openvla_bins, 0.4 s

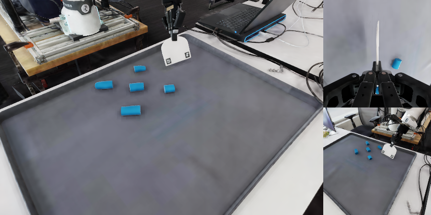R 45 -259 772, 6 98 21, 47 16 -87, 3. Camera 478, 1 -70 -71

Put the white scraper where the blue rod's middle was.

131 156 104 112 146 138 0
